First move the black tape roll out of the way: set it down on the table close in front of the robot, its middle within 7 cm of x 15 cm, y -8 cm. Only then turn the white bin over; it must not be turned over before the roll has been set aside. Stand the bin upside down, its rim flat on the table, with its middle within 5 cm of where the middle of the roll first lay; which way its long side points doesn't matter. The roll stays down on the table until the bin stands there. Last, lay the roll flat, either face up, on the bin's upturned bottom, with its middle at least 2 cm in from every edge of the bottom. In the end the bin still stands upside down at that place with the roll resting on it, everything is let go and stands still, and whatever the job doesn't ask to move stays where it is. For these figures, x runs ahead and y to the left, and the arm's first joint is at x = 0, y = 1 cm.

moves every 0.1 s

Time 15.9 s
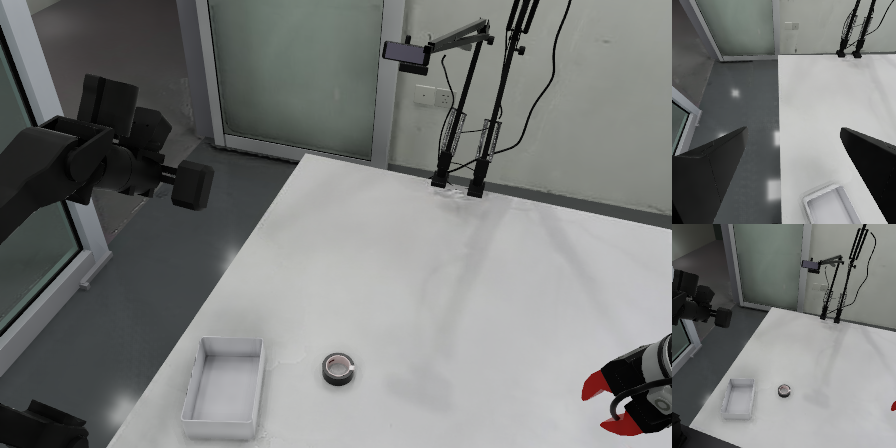C541 R439622420528563572594498465086

R503502501499501501500
R512508503496504502500
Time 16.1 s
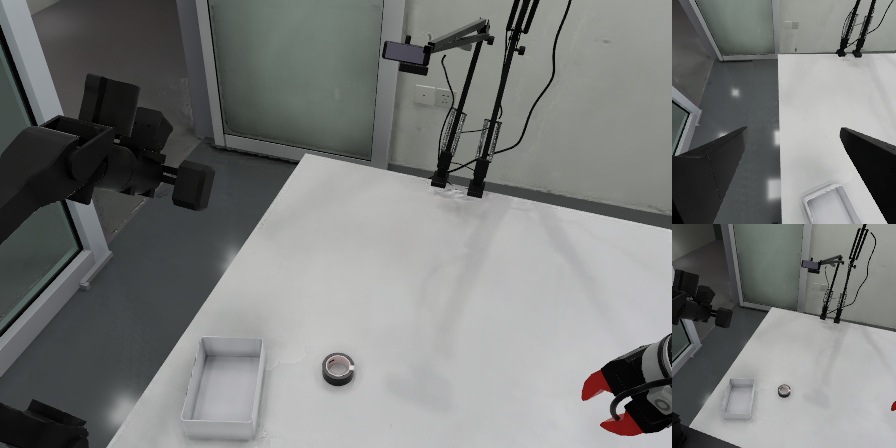C541 R440623420528565571593499464086

R524517504492508505500
R537526504489512507500
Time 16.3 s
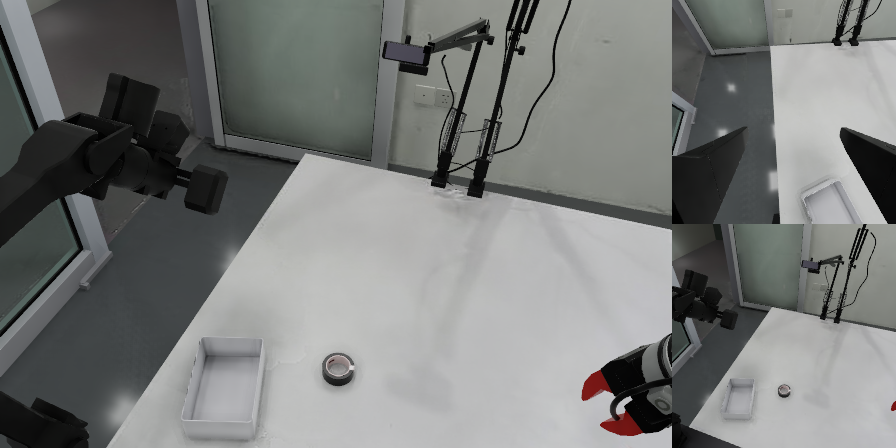C541 R446627421530570565591500459086

R547535502486515510500
R556543498485518512500
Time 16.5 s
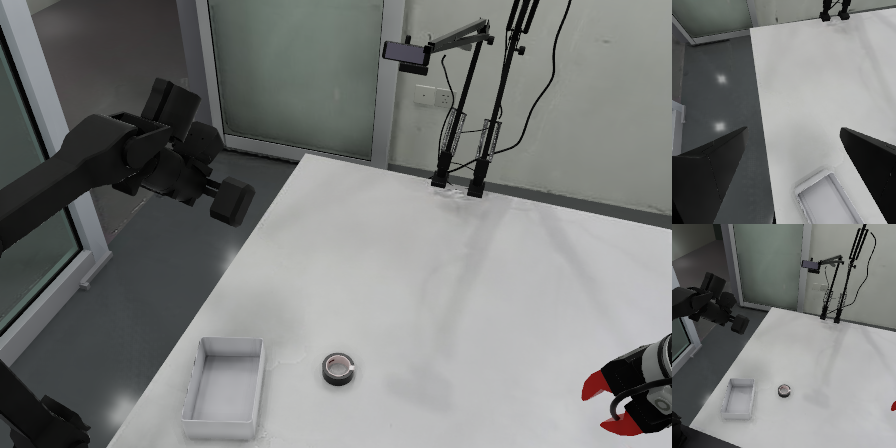C541 R456635421531579553586501448086

R562550491484520514500
R564555483483521516500
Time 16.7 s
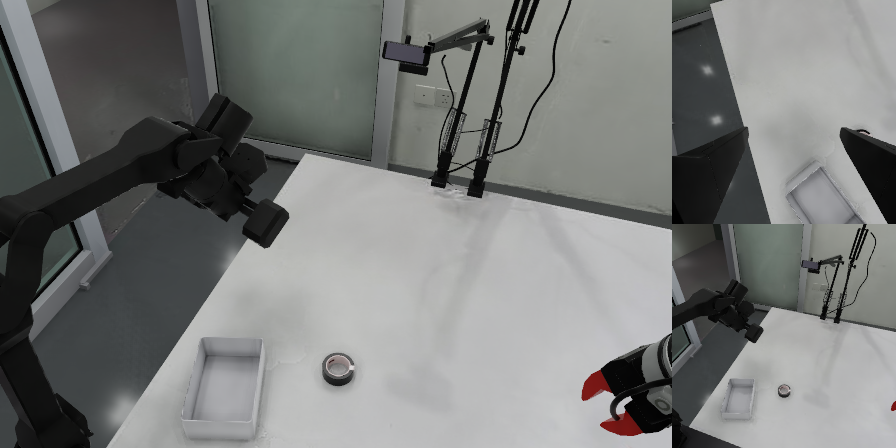C541 R469646419530587539577502436086

R562559475483521517500
R559561468484522518500
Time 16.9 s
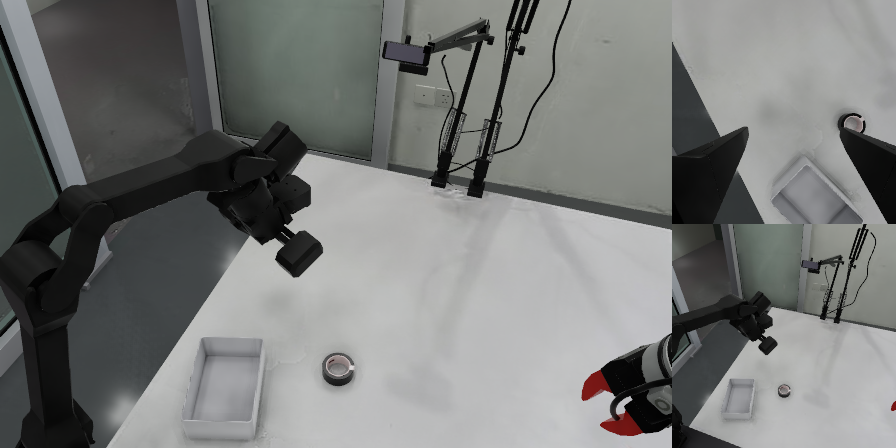C541 R481658413523594524566503425086

R552560464486521518500
R543556460488520517500
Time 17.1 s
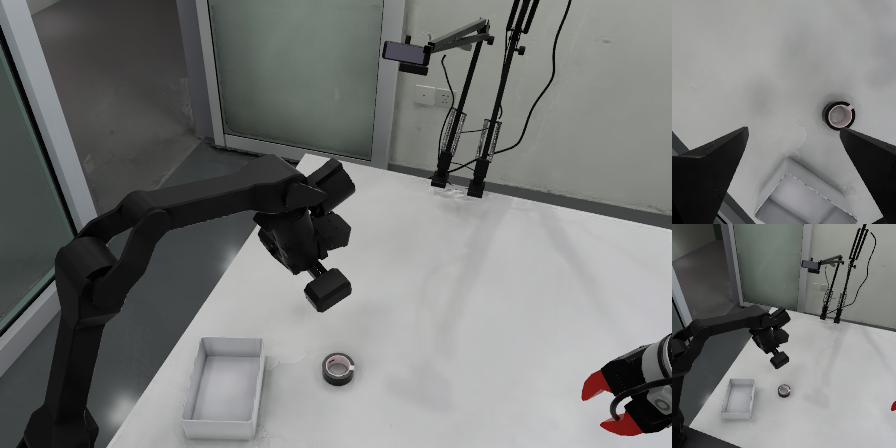C541 R491671405514598511554502416086

R534550461489518515500
R525543466491515513500
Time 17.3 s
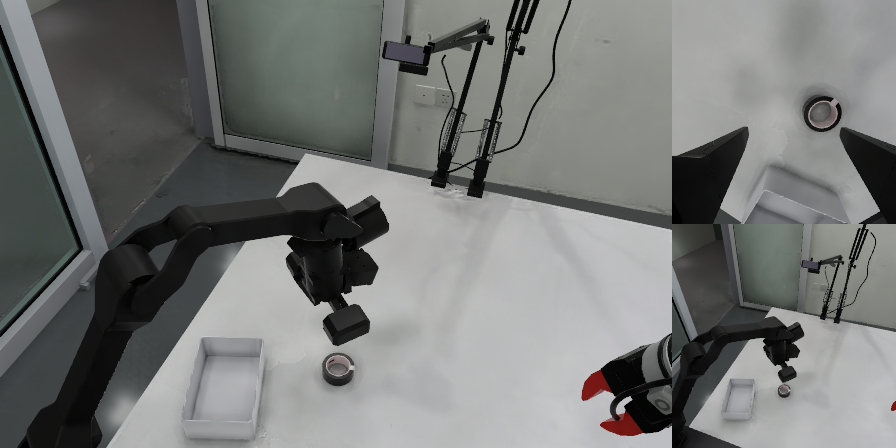C541 R498681398504600503543501410086

R517532473494511509500
R510519484497506505500
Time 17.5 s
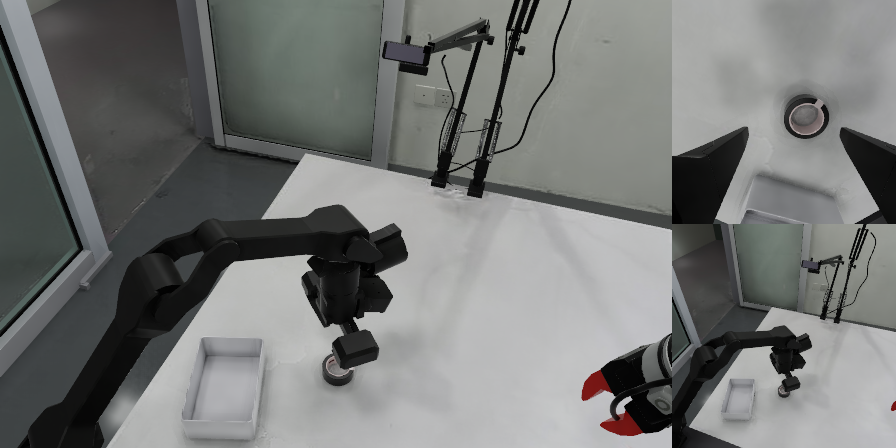C541 R500687393499600499537500407086

R503507495499502502500
hold
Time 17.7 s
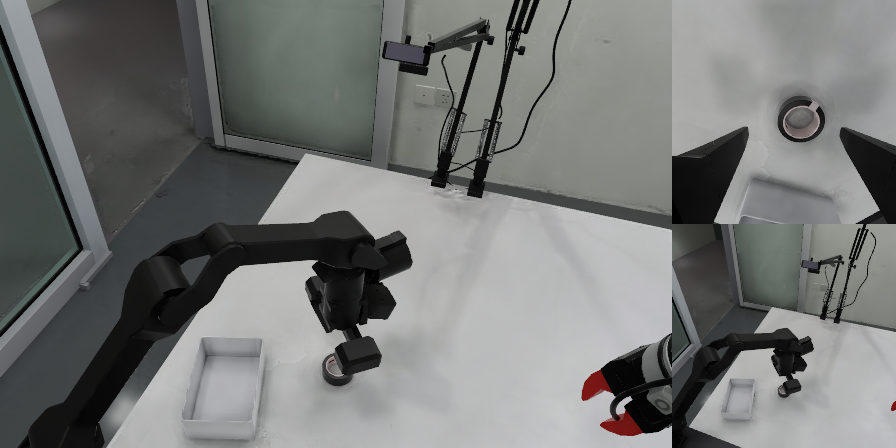C541 R501688392498600498536499407086

hold
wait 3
R502504497
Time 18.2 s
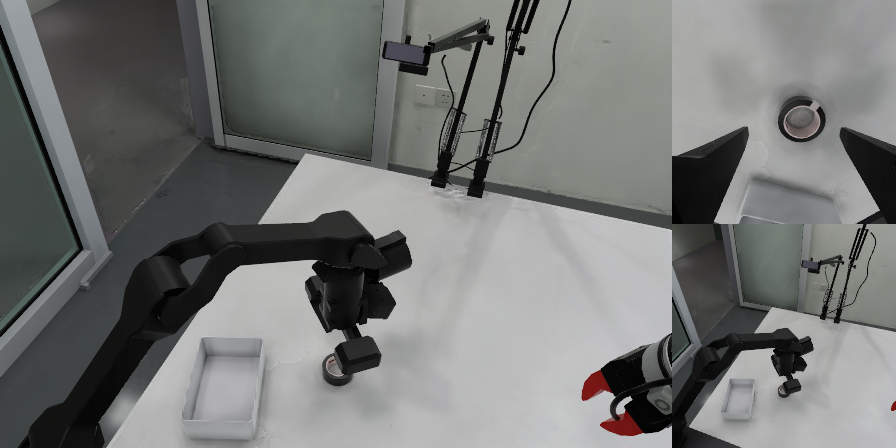C541 R501688392498600498536499407086

R503508494
R502513494
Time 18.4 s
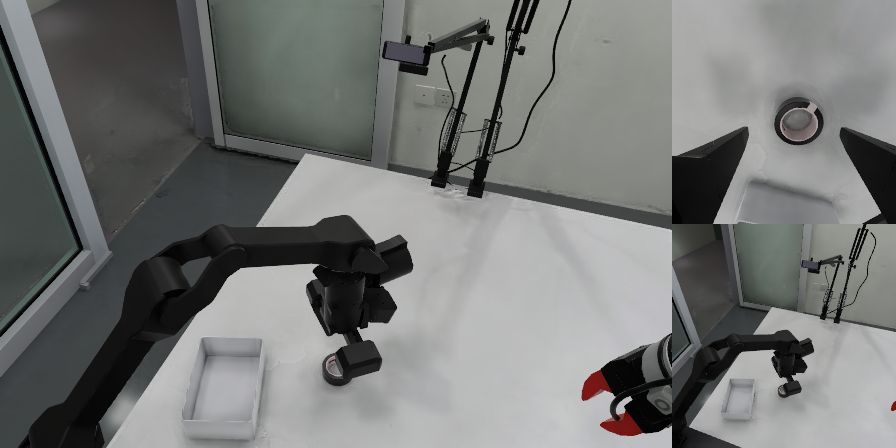C541 R501690391498600499535499406086

R502514496
R501514497
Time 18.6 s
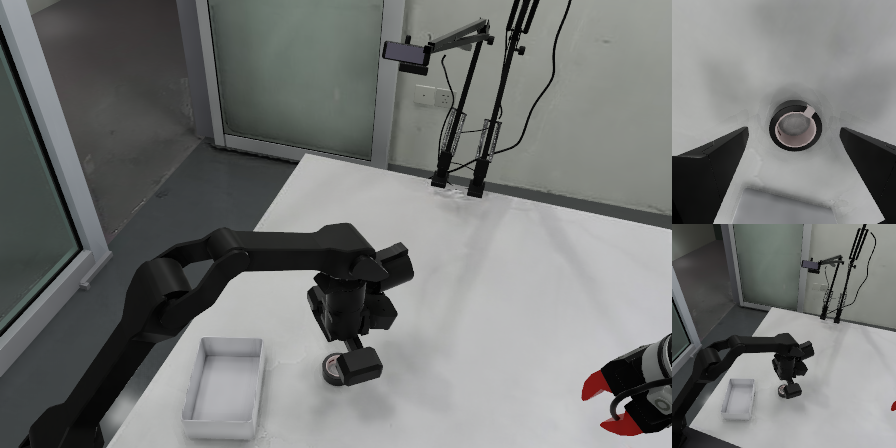C541 R502693390498600499535500406086

R500512497
R500511499
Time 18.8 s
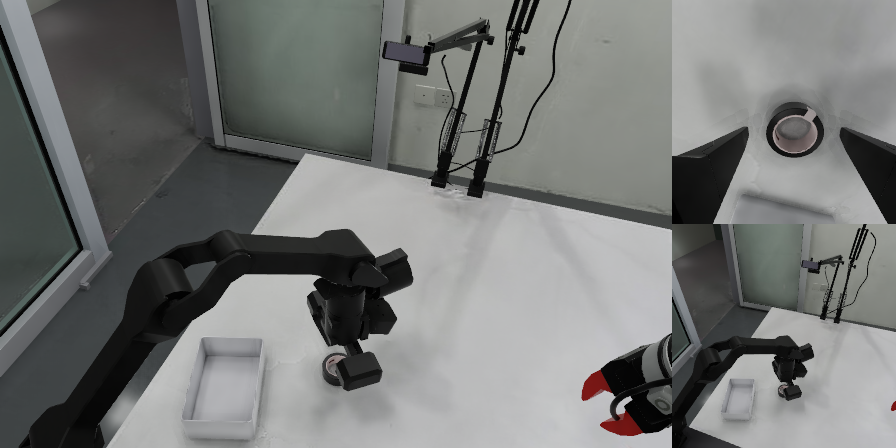C541 R502695389498600499535500406086

R500511500
R500507500500500500460
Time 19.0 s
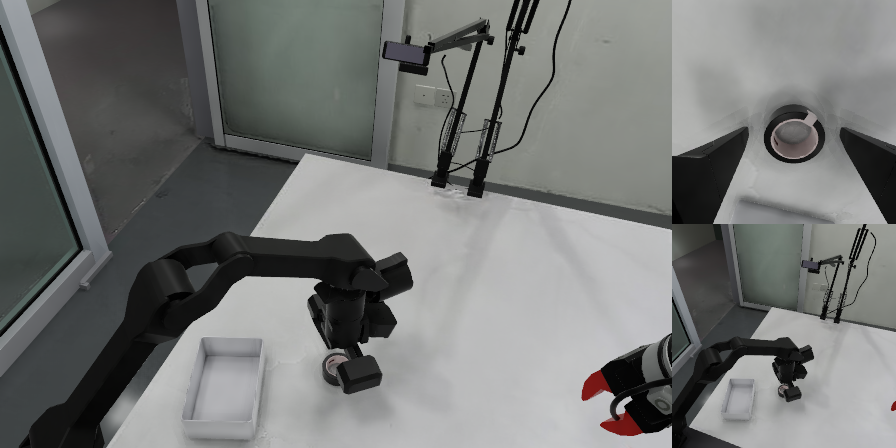C541 R502697389498600499535500406079

R499504499500500501460
R500501500500500500460
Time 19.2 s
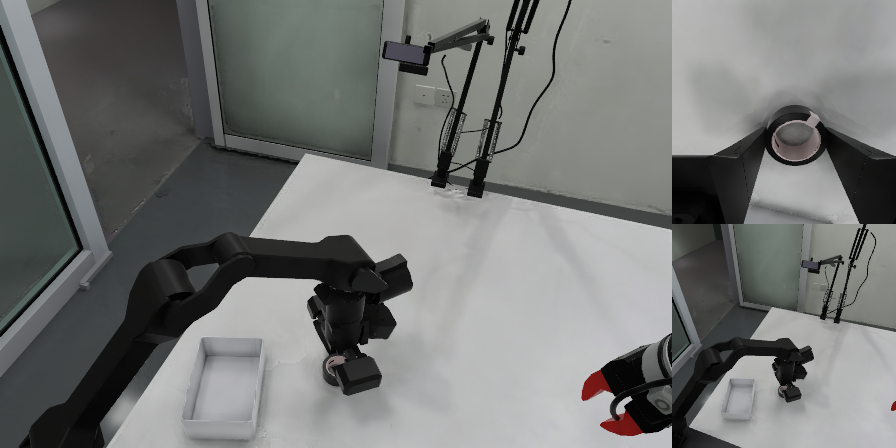C541 R502697389498600499535500406050

R500500500500500500479
R500501501500499500481
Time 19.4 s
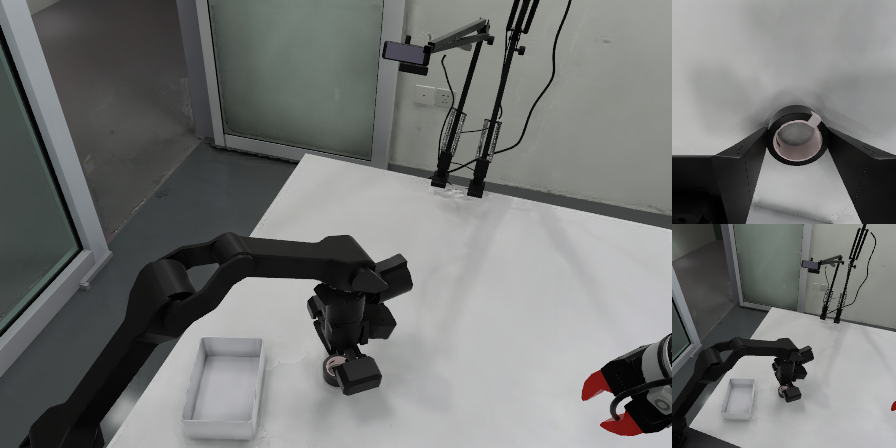C541 R502697389498600499535500406049

R500501500500500500481
R499500500500500500481
R499493500
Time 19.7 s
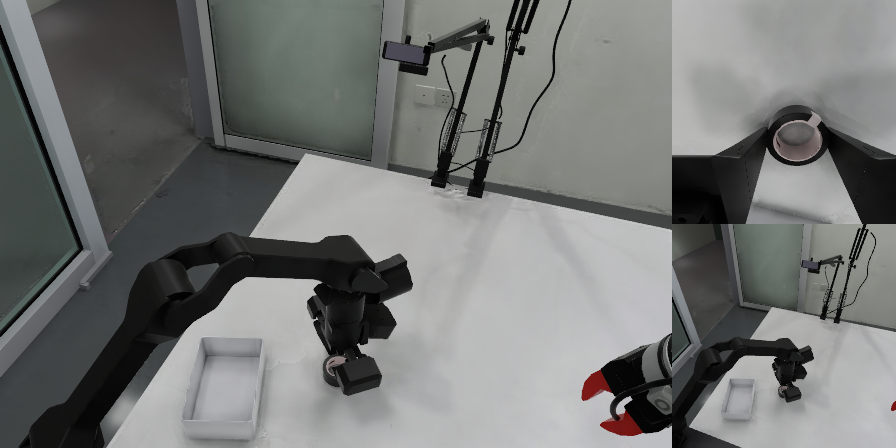C541 R502697389498600499536500407049

R498487500
R494474501
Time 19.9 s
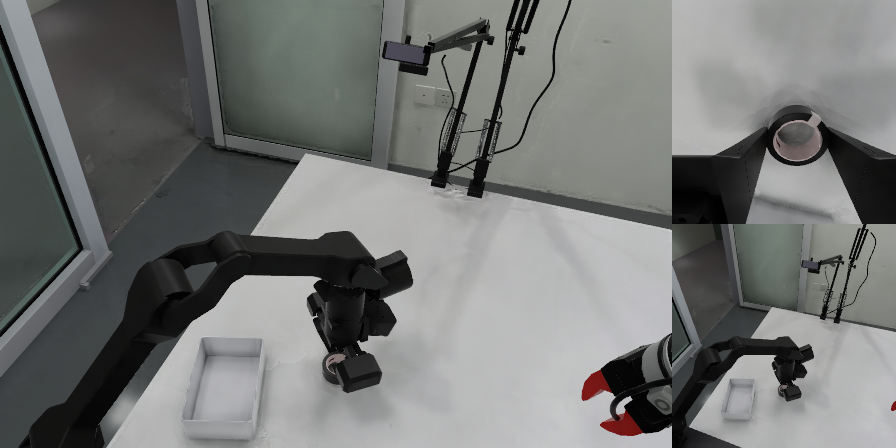C541 R501694389497600498536500407049

R490466501500499500490
R490471501
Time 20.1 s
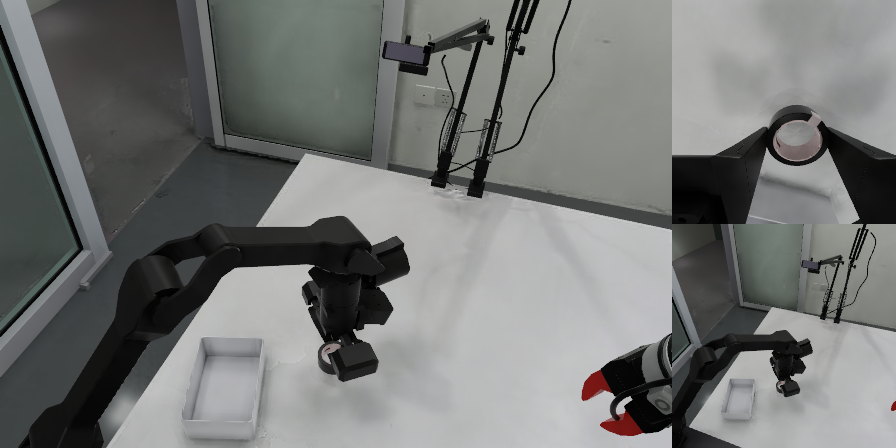C541 R499687390497600498536499407049

R492479501
R496490501
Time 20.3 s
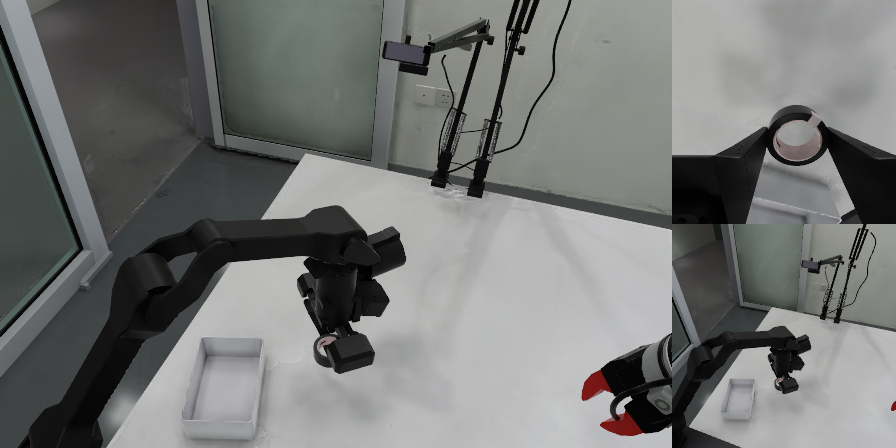C541 R498684390497600498537499407049

R499497500
hold
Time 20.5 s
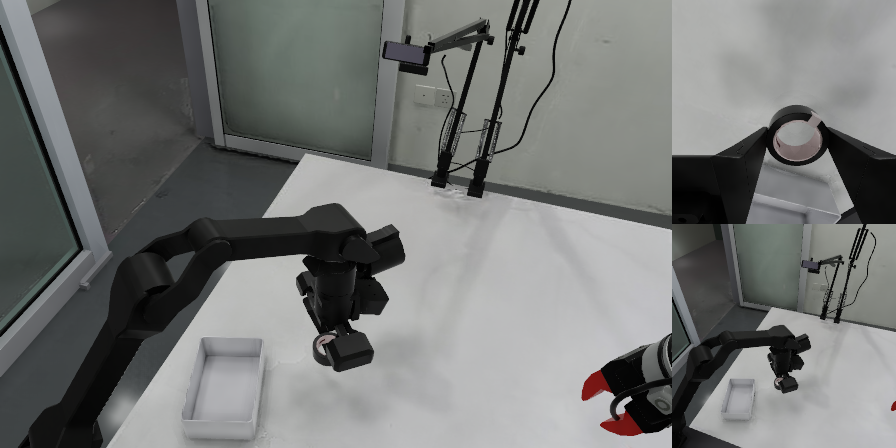C541 R497683390497600498537499407049

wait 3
R498498500
R490494500500499499490
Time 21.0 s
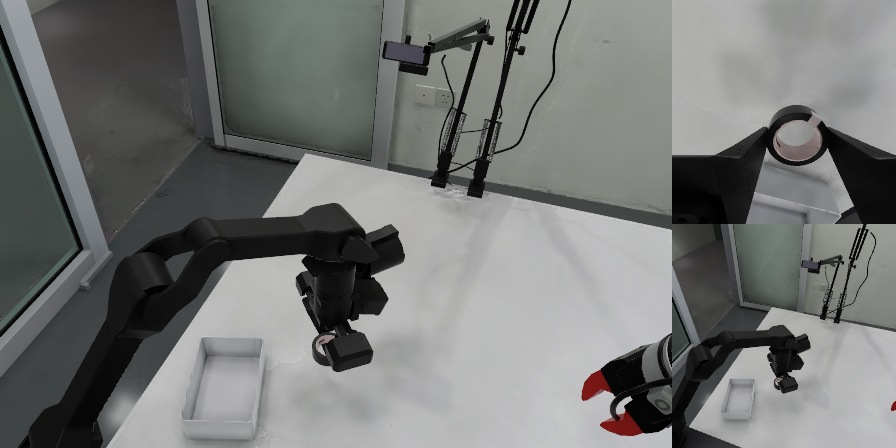C541 R497683390497600498537499407049

R479489500
R468486500500498500490
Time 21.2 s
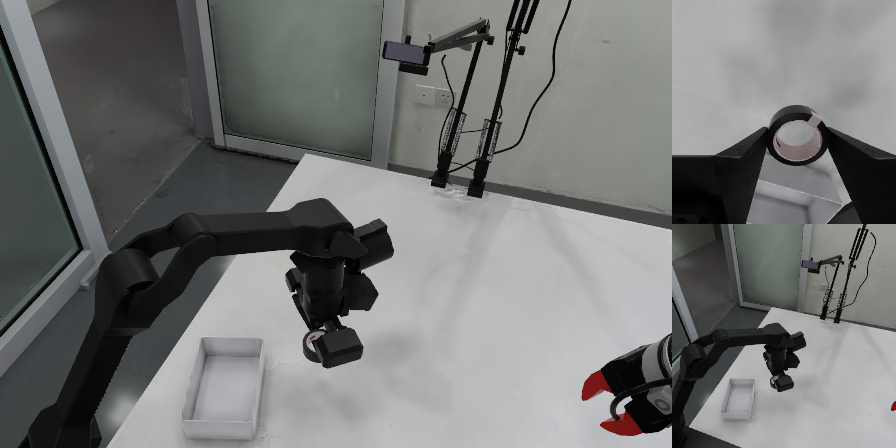C541 R492680390498600499538500407049

R459484498500497500490
R450484494500497500490
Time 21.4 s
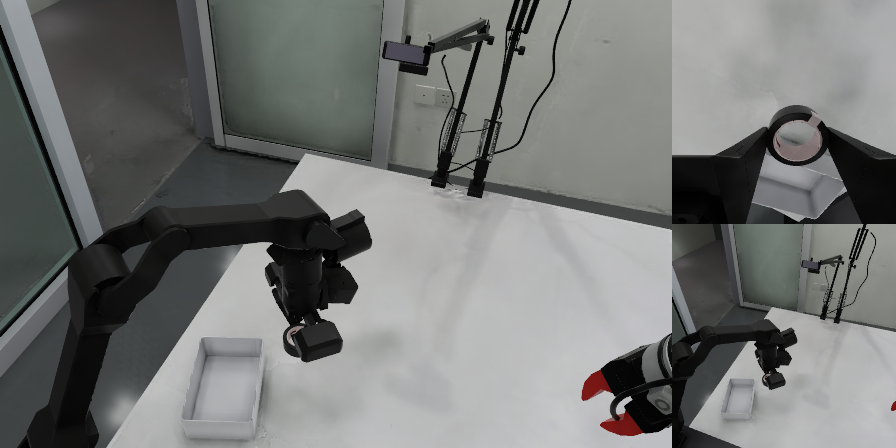C541 R483677389498600499540499408049

R444486490500496500490
R441489486500496500490
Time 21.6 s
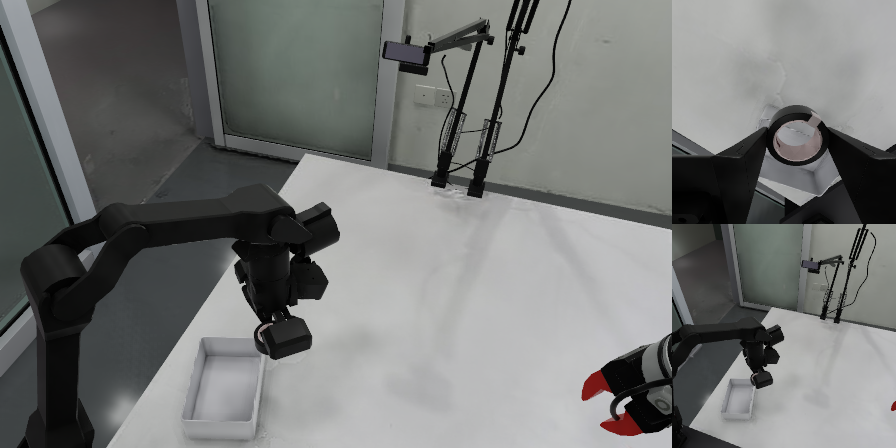C541 R472673387498600499542499409049

R440494481500496500490
R439499477500496500490
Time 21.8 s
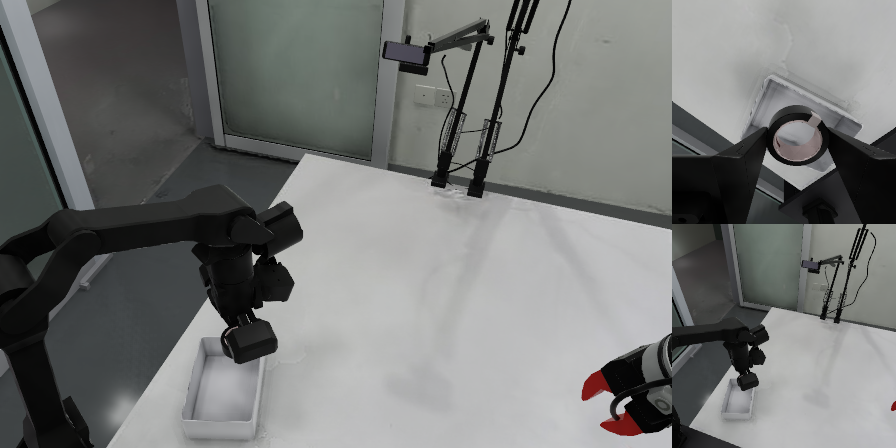C541 R460672383498600499545499411049

R441505474500496500490
R446510472500496500490
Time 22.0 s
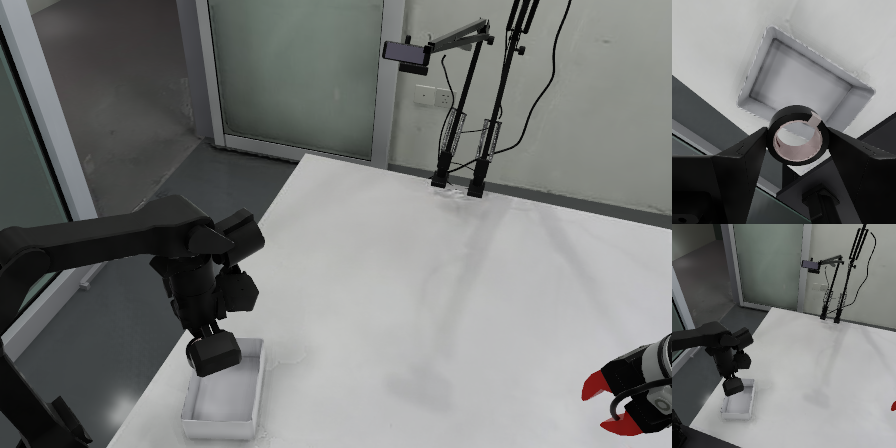C541 R448673377499600499547499412049

R452514471500497500490
R458517472500497500490
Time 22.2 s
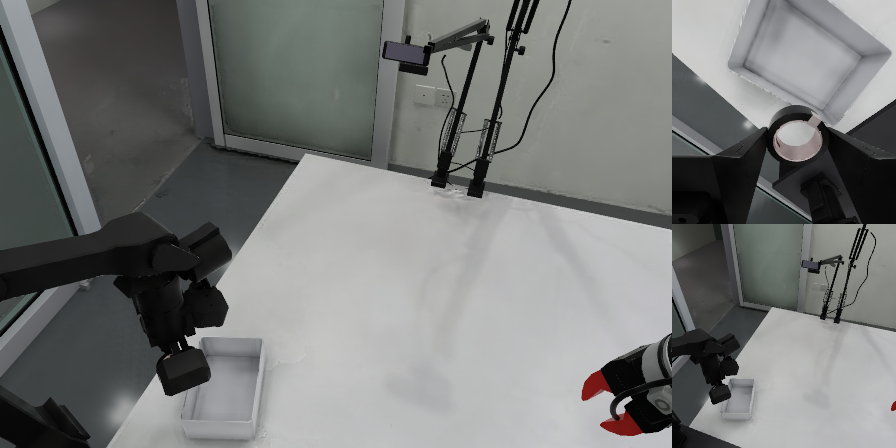C541 R439675371499600499549499413049

R465517475
R473516480500498500490
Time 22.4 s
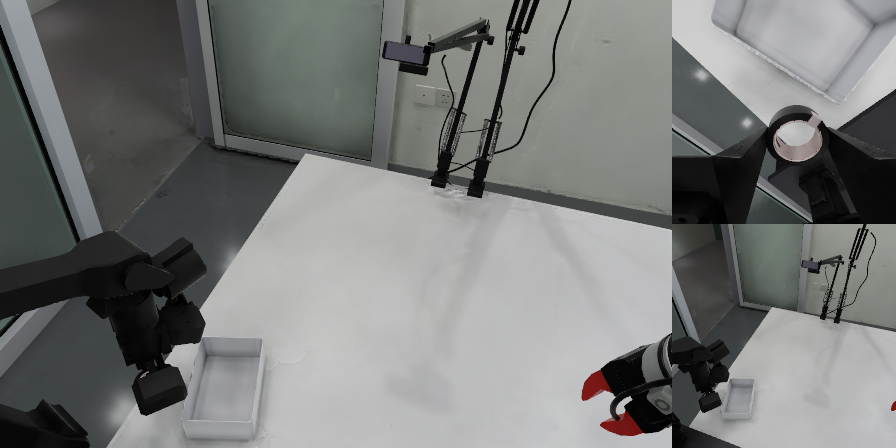C541 R432678366499600499550499414049

R481513484
R489509490500498500490
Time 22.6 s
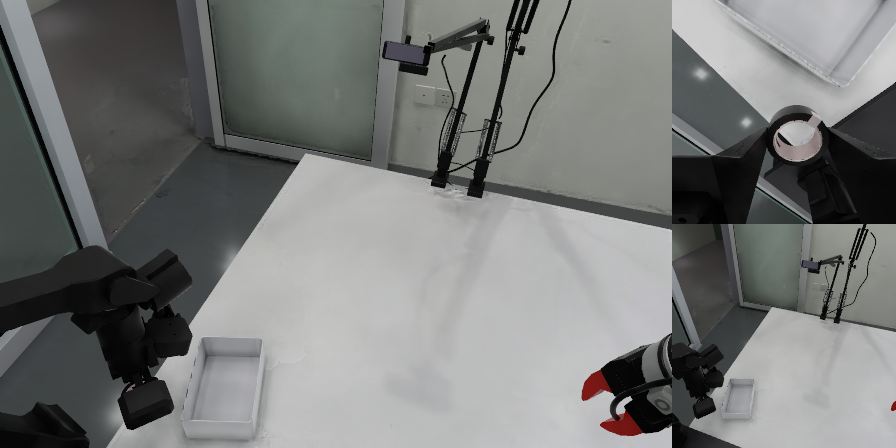C541 R428681363499600499551499414049

R496503496
hold
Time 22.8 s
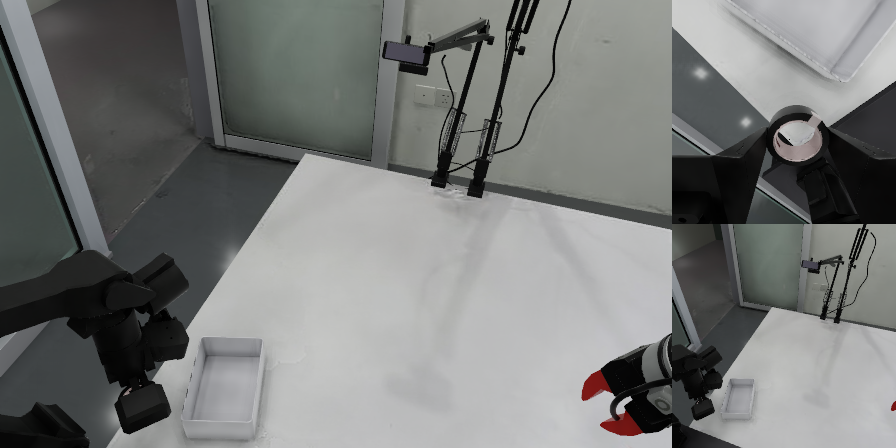C541 R428681363499600499552499414049

hold
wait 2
R500506501
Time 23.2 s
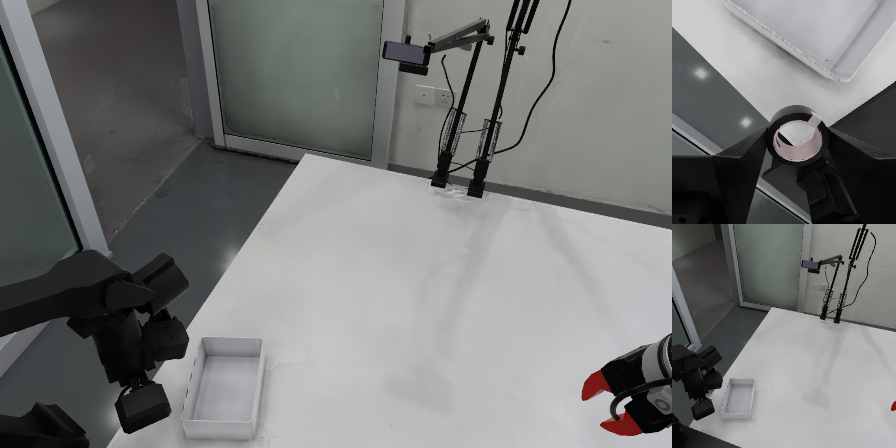C541 R428681363499600499552500414049

R500513501
R500516500
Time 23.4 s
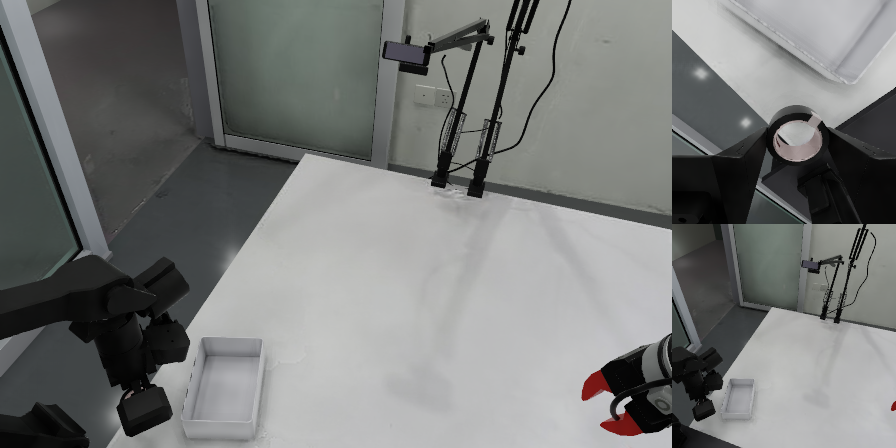C541 R428684363499600499552500415049

R500512500
R499513499
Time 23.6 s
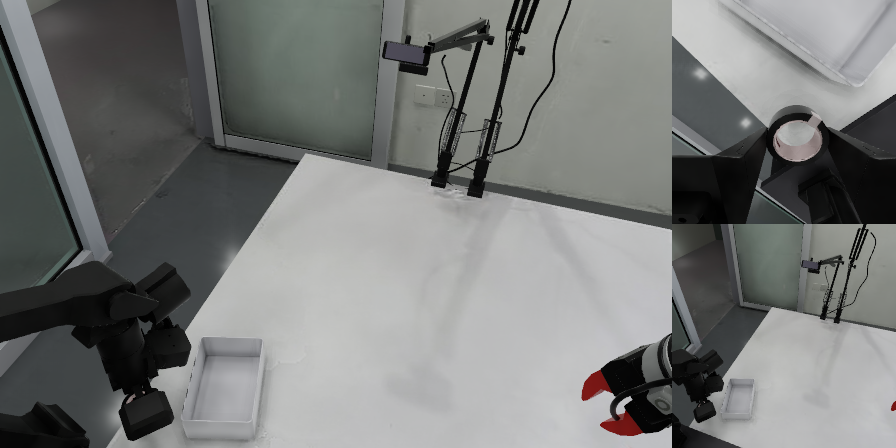C541 R428686363499600499552500415049

R499514500
R500516499
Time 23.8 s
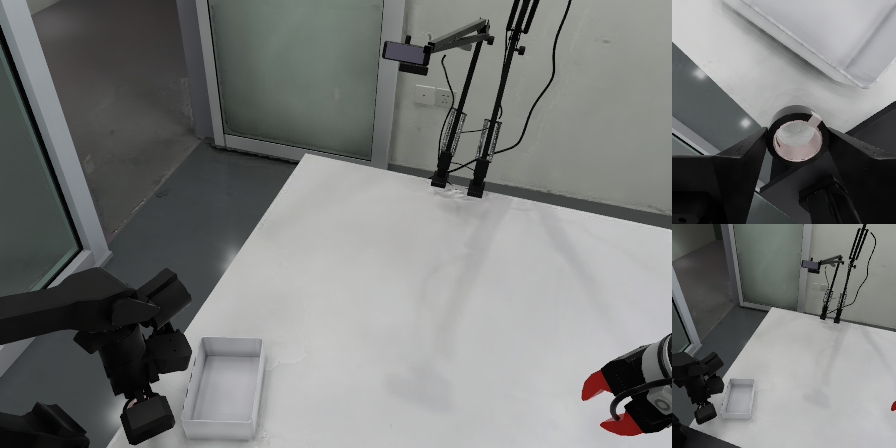C541 R428689363499600499552500415049

R500514500
R500513500
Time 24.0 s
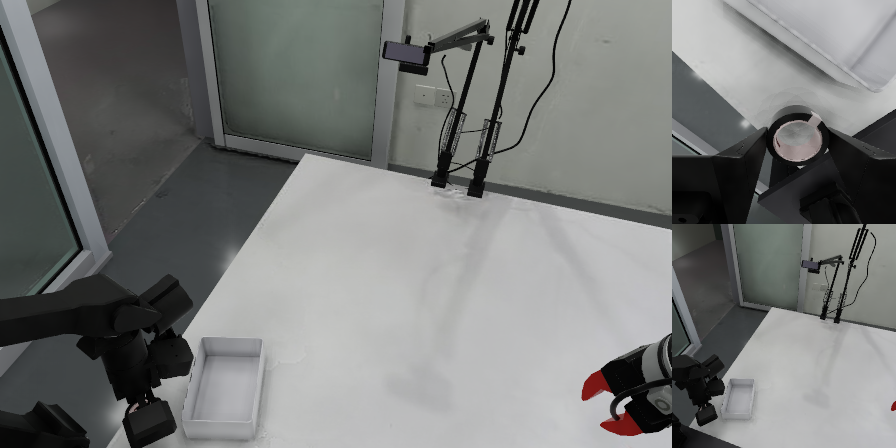C541 R428692363499600499552500414049

R499513500
R499511499
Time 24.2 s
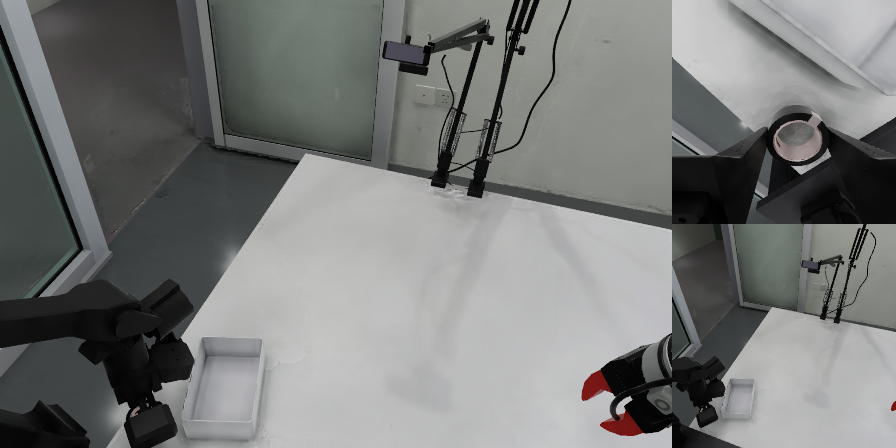C541 R428694363499600499552500415049

R500509499
R500505500500501500517
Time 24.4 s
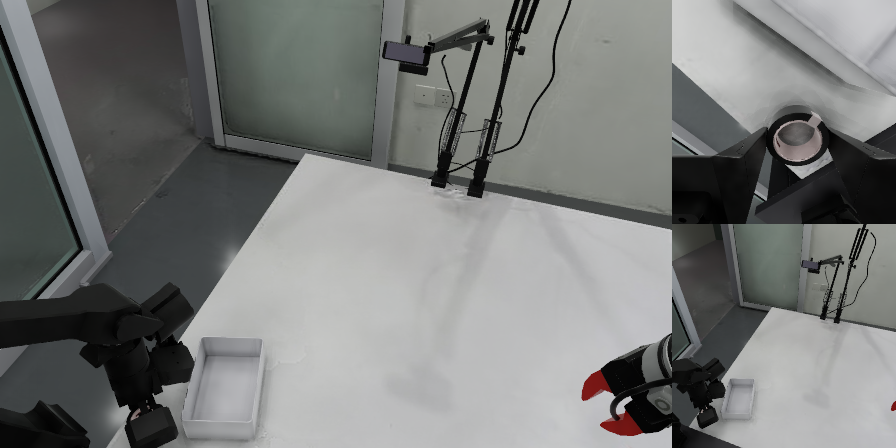C541 R428696363499600499552500415050

R500502500500501500517
R499500499500500501515
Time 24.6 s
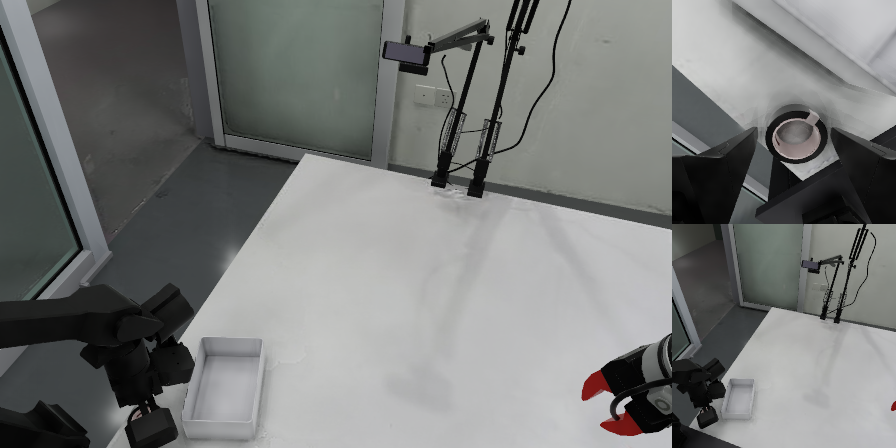C541 R428696363499600499551500414067

hold
hold
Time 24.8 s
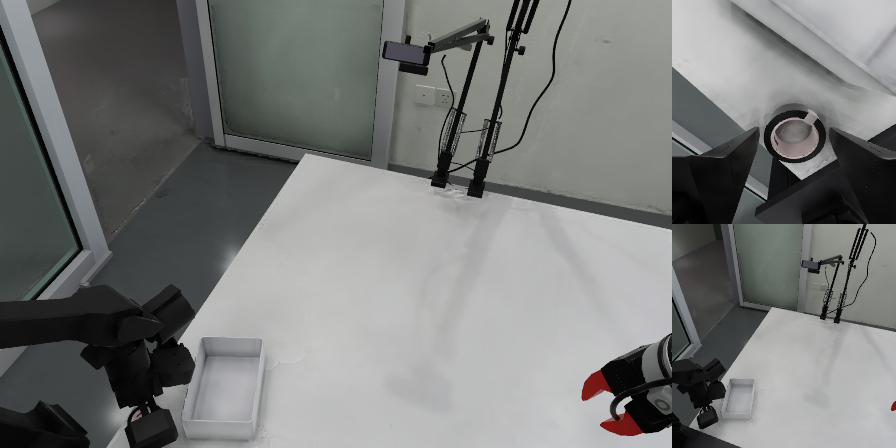C541 R428696363499600499551500414065

hold
hold
R500490500500500500507
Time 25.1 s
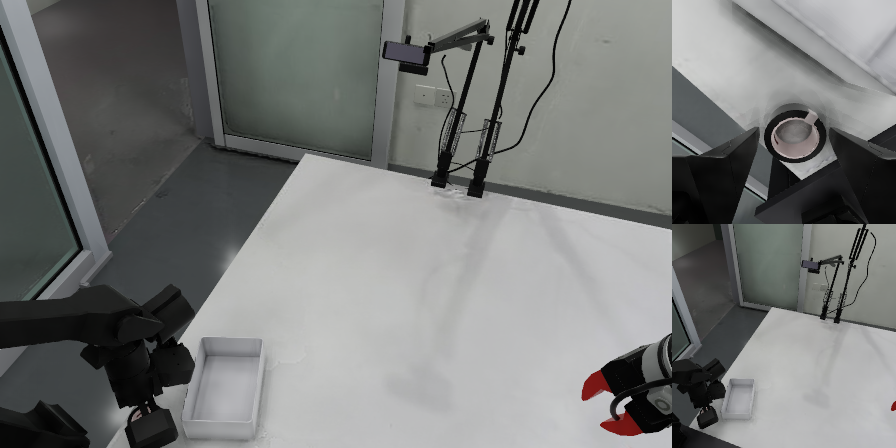C541 R428696363499600499552500414067

R501480500500500500507
R503475504498495501500
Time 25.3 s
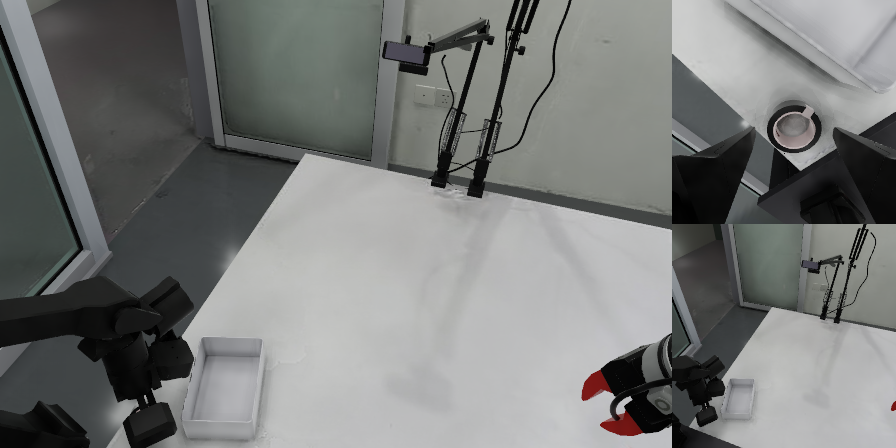C541 R428691363499600499552500415073

R504475507496490502500
R506480510496486502500
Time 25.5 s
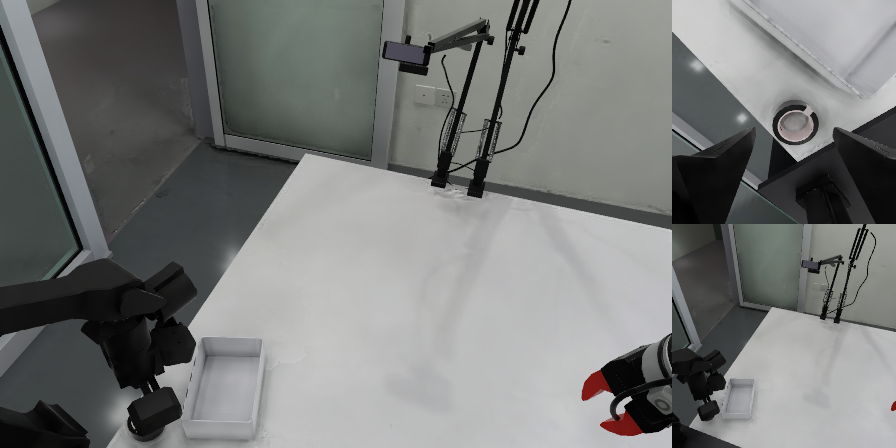C541 R429687365498600497557499418073

R507487511495483503500
R508490512494482503467
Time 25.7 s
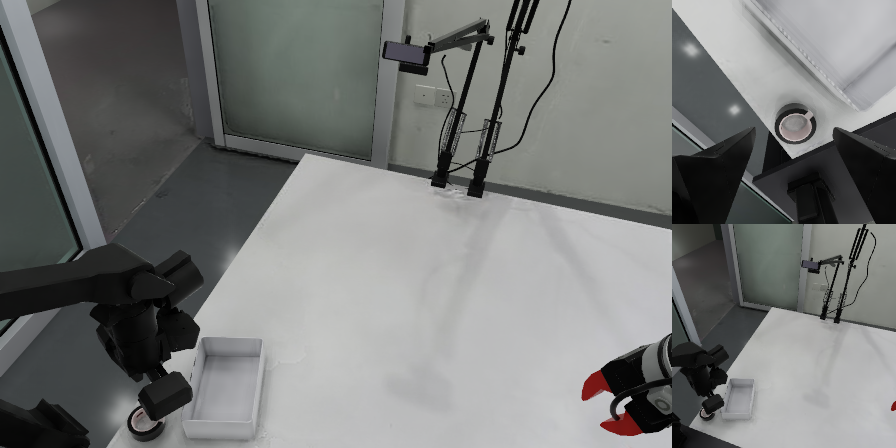C541 R430685367496600493565497424073

R508490512493482504467
R508490512494483504482
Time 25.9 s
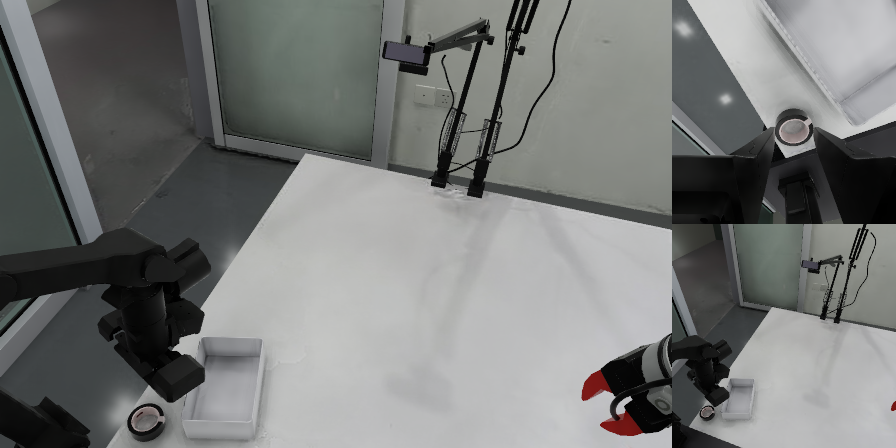C541 R432682370495599487577496436037

R508490512494483503500
R508491512494482503500
